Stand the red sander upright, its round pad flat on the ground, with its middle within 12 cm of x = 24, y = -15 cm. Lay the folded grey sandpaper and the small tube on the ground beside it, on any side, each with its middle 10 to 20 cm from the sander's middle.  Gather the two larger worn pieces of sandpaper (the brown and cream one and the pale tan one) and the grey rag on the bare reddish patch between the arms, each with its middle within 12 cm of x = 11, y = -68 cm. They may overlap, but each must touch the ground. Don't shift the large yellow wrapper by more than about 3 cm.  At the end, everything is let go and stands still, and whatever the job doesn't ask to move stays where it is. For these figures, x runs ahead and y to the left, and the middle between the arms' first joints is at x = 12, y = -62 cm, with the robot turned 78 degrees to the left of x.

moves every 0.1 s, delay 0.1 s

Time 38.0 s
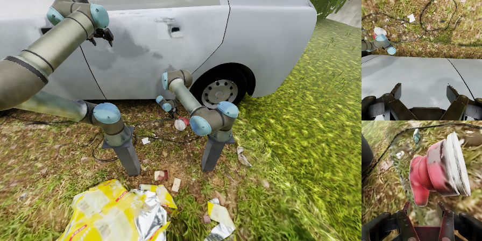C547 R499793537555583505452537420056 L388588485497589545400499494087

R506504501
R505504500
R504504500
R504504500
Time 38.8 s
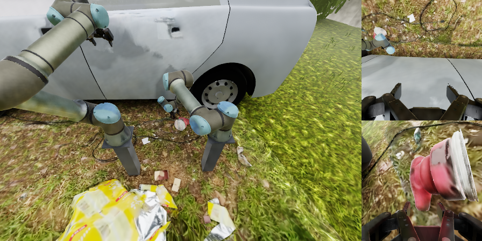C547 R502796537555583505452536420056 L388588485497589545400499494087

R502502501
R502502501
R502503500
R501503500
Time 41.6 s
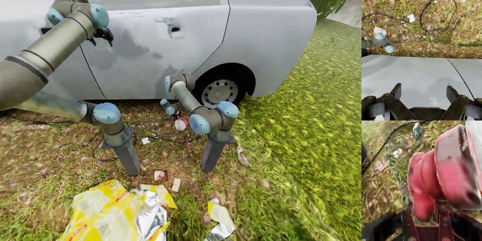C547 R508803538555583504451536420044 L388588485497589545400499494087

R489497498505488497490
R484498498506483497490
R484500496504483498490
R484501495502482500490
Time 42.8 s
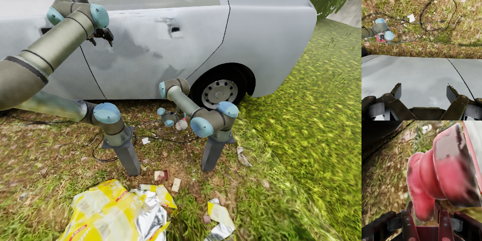C547 R494802533542580542506543410044 L388588485497589545400499494087

R488501486500482500490
R489502486499481500490
R489502485499481500490
R490501485499481500490
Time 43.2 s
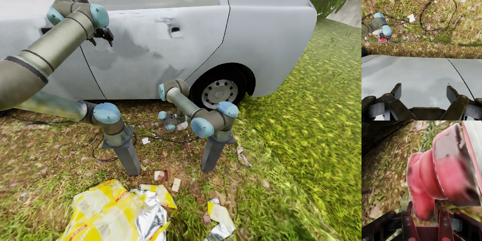C547 R490802529533580550524544413043 L388588485497589545400499494087

R491501484500481500490
R492501484500481500490
R493501485500483500490
R496501489499488500490
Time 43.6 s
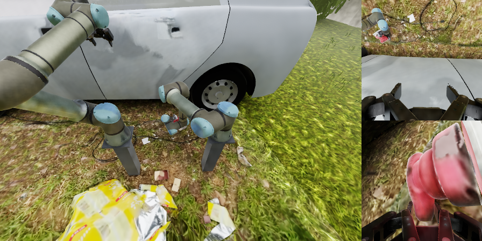C547 R487802524519580557546544423043 L388588485497589545400499494087

R497502490499489500490
R497502490499489500490
R497502489499488499490
R497503489497488498490
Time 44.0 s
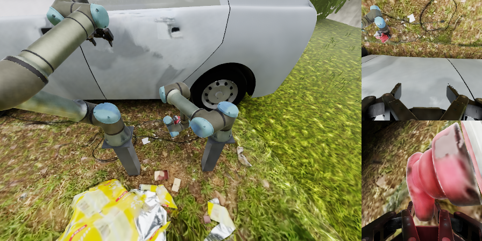C547 R485802521511580559557543430043 L388588485497589545400499494087

R498504490496489497490
R498504490496489497490
R499503492497492497490
R499503494498495499514
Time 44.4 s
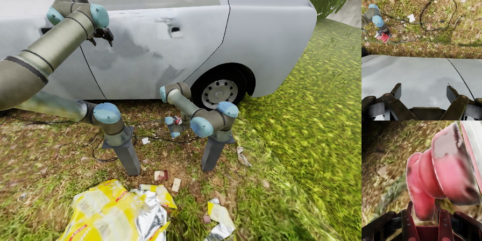C547 R484803518506582557568539437043 L388588485497589545400499494087

R500502496499499500513
R500502497499500500513
R500501498499500500510
hold
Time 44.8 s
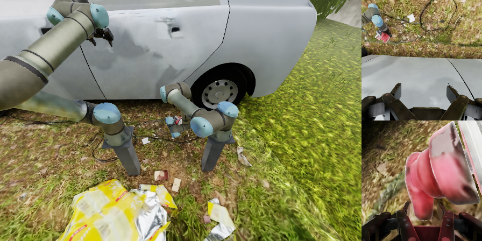C547 R484804516505583556569537438056 L388588485497589545400499494087

hold
R500498500494500496500
R499497500487501492500
R499495500483501490500
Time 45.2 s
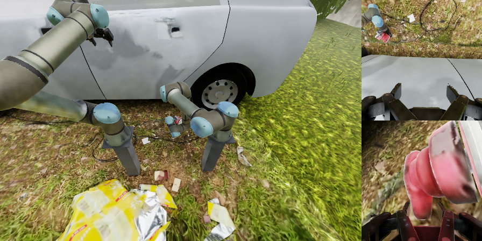C547 R484804516505584554570536438056 L388588485497589545400499494087

R498495500483501490500
R499496499483501490500
R498496500482501490500
R498495500482501490500
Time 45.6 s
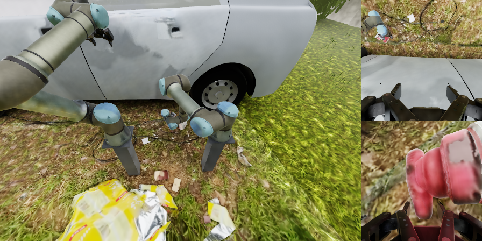C547 R484803515519593532572508431056 L388588485497589545400499494087

R498495501482501491500
R499495501483502490500
R498495500483502490500
R498495500483501490500
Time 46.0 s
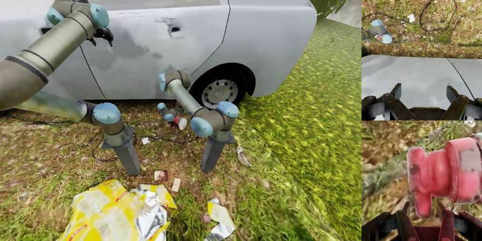C547 R484802515531594509570484431056 L388588485497589545400499494087

R498494500482501491500
R498495500482501491500
R499495500483501490500
R499498499489501493500
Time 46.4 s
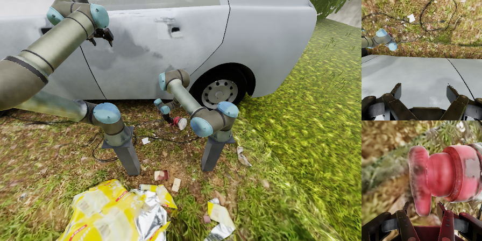C547 R484800515541591491567463436056 L388588485497589545400499494087

R500500499495501497500
hold
hold
hold
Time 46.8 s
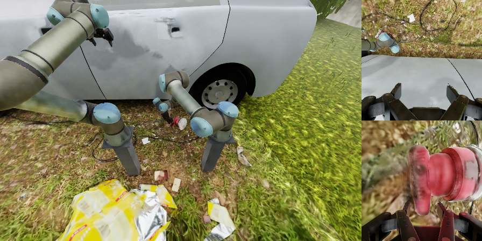C547 R484799515546587482564453439056 L388588485497589545400499494087

R502503500500498500500
R503506501500497500500
R505507502500496500500
R503505501
R503504501
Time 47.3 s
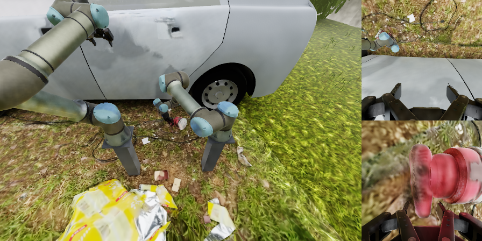C547 R484801515547587483566453441056 L388588485497589545400499494087

R503505500
R503506500500499500500
R503505501
R502503500
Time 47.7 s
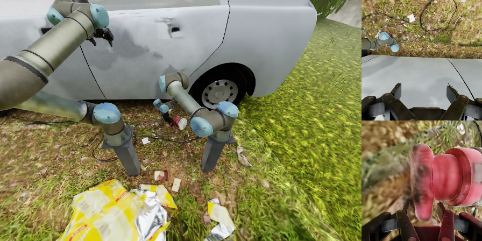C547 R485803515547587484566453442056 L388588485497589545400499494087

R502503500
R502503500
R502503500
R501502500
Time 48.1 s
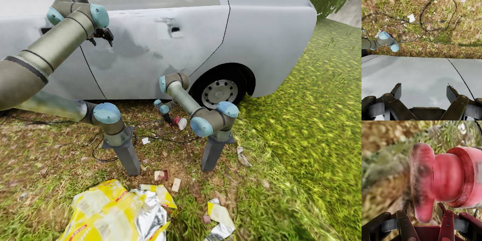C547 R486804515547587484567453442056 L388588485497589545400499494087

R501501500500500500460
R501502500500500500460
R501501500500500500460
R501501500500499500460
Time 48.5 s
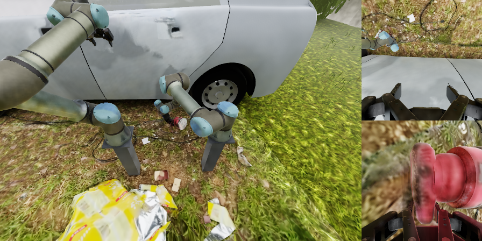C547 R486804515547587484567453442040 L388588485497589545400499494087

R501501500500499500461
R501501500500500500461
R501500500500500500461
hold
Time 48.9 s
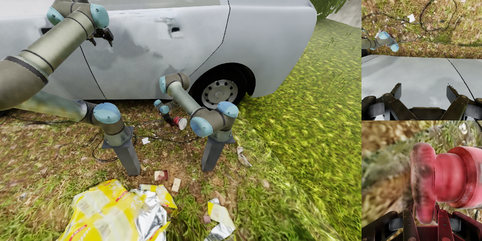C547 R486804515547587484567453442039 L388588485497589545400499494087

R502496499505500506490
R503492498510500511490
R503492498508500510490
R501495500504500504490
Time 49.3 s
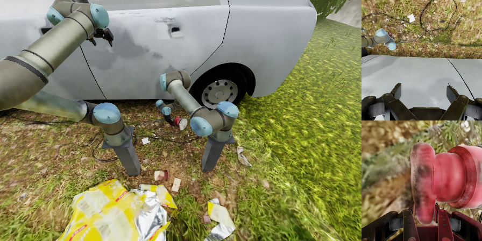C547 R487803514540591490570463439039 L388588485497589545400499494087

R499498502
R499498502
R499498502
R499498501
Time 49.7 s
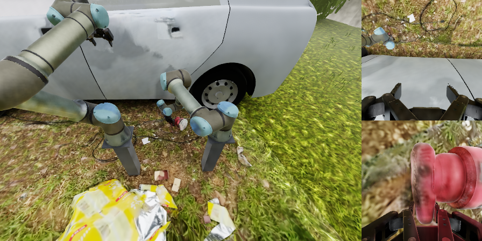C547 R487803514538592492571465439039 L388588485497589545400499494087

R499498501
hold
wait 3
R501497495502497503490
R501494491504493506490
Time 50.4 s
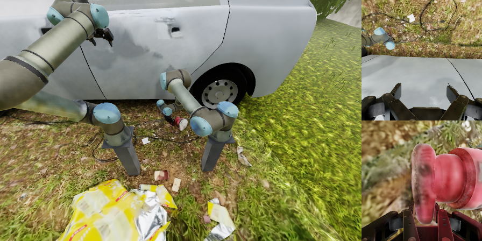C547 R487802515538592492571466439039 L388588485497589545400499494087

R501491487505490508490
R501491488506490508490
R501491488506491509490
R502491489505491509490
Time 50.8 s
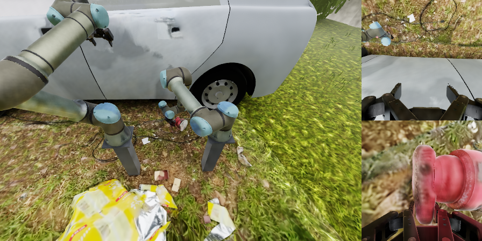C547 R487800511531595501579475444039 L388588485497589545400499494087

R503490489505491509490
R504490489505491508490
R504491489505492509490
R505491490504492509490
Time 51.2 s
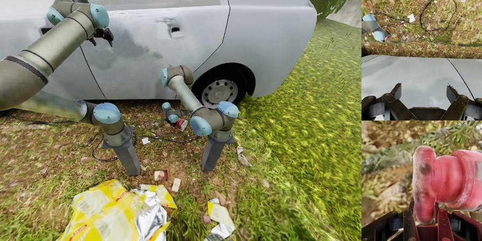C547 R488796507520597511587488452038 L388588485497589545400499494087

R506491489504492510490
R507491489504491509490
R507491490504491509490
R508493489503492509490
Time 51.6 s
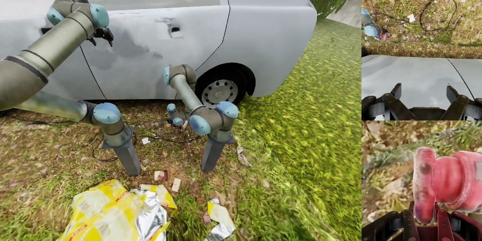C547 R490793503507598518592501461038 L388588485497589545400499494087

R509493489502492510490
R509494489502492510490
R510494489502492510490
R511494489503492510490
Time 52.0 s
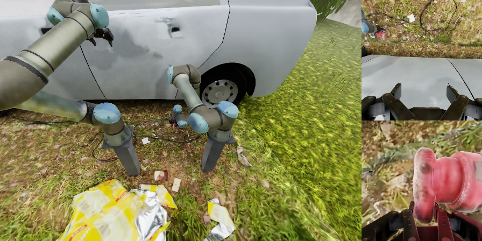C547 R493789499491597522595515473038 L388588485497589545400499494087

R512494489502492510490
R512494490502492510490
R512494491501492511490
R512494491501492511490
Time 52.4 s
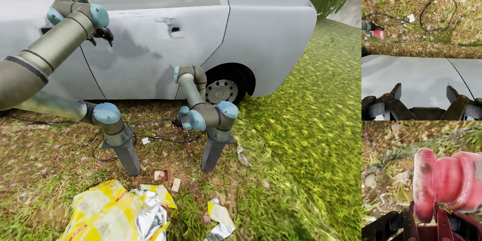C547 R497786496477594524595528483038 L388588485497589545400499494087

R513494492501492511490
R513495492501493511490
R513495493501493511490
R514495493500493511490
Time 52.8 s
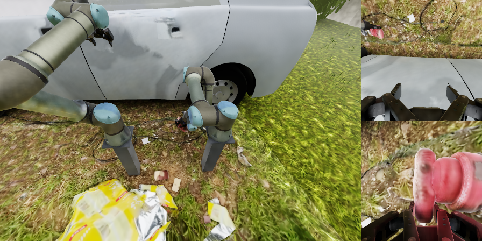C547 R501784494463590522592539492038 L388588485497589545400499494087

R514495494500493511490
R514496494499493511490
R514497495500493511490
R514497496499493512490
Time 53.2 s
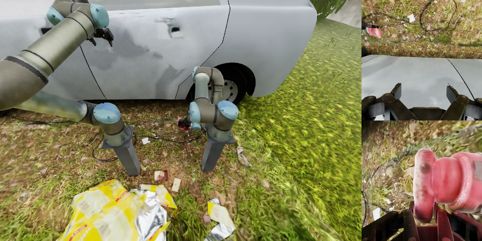C547 R506782492448583518585553501037 L388588485497589545400499494087

R515496497499493512490
R515496498499493512490
R516496499500493511490
R515496500500494512490
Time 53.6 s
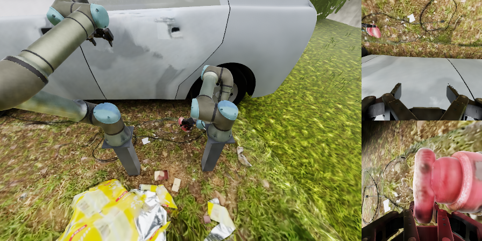C547 R512780491435575512576565508037 L388588485497589545400499494087

R515495502500494512490
R515495503500494512490
R515495503501493512490
R515496503500493512490
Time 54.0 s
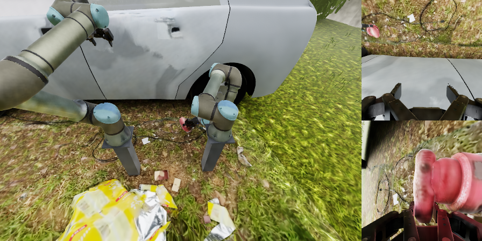C547 R517779491424565506565575513037 L388588485497589545400499494087

R515496504500494512490
R515496505500495512490
R515497505500495513490
R515497506499495513490
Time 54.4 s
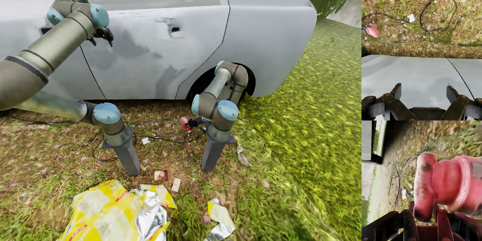C547 R522777492415552500552584518037 L388588485497589545400499494087

R515498506499495513490
R514498506499496512490
R510499504500498509490
R508500502499498508490
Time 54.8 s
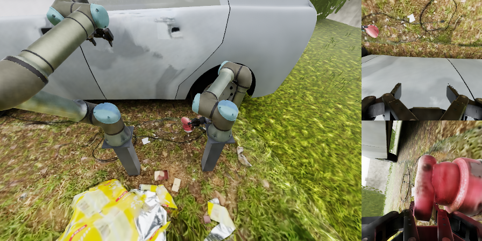C547 R528777494408539494537591519037 L388588485497589545400499494087

R507500502499498508490
R509501504499498509490
R508501503499499509490
R508501502499499508490
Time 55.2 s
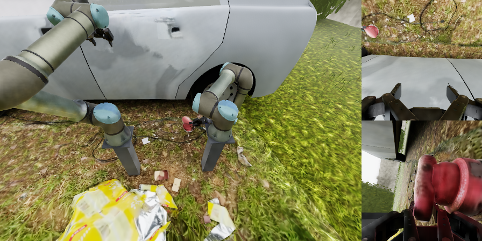C547 R531776495405529491527594519037 L388588485497589545400499494087

R507501502498499508490
R505501501498499507490
R503501501499500505490
R504497500499500505490
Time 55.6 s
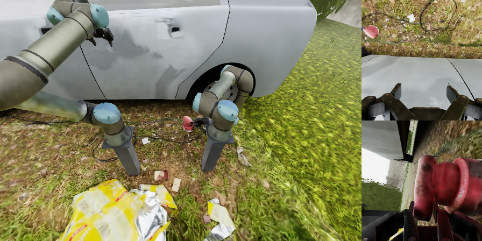C547 R533777496403520489518597518037 L388588485497589545400499494087

R505493501499500506490
R504488501499499505490
R501485500
R500489499
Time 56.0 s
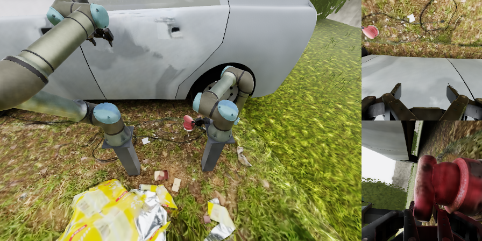C547 R535774497402515488513598518037 L388588485497589545400499494087

R500495500
hold
hold
R490500503500500502490
R467502512500497505490
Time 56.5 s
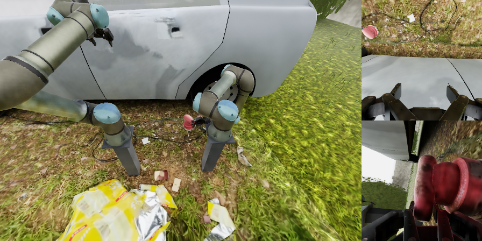C547 R535772497402515488513598518037 L388588485497589545400499494087

R435504522500494509490
R409506524499492511490
R398507519498493511490
R406508510498494508490
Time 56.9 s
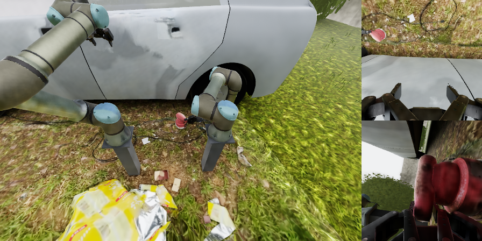C547 R512773504402504481501598518037 L388588485497589545400499494087

R433507503498496505490
R468504499499498502490
R492502499
hold
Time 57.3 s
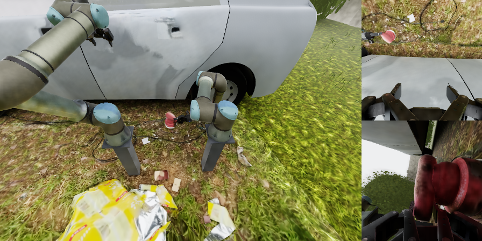C547 R490775506403498476494599516037 L388588485497589545400499494087

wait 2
R500506500
R500512500
R500517500
R499517500
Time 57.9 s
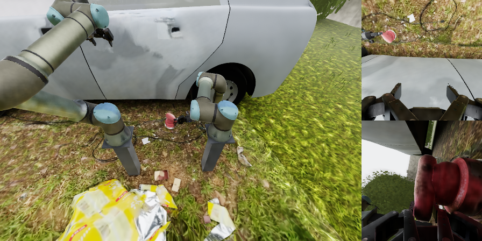C547 R490777506403498476494599516037 L388588485497589545400499494087

R501513498
R503509497
R505505495
R506504494
